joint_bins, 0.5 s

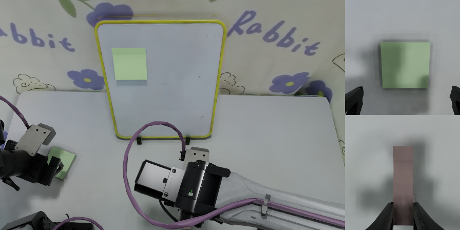R joints 72 95 70 -63 6 80, 109 -29 121, 11 0 -99, -14 -99 -2, 18. L joints 21 62 33 -50 9 39, 183 352 79, 24 -8 -97, -32 -95 0, 89. Camera 53 7 728, 38 1 -92, 2 -100 0

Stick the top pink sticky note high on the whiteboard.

127 118 130 139 189 112 47 127 128 128 128 128 127 255
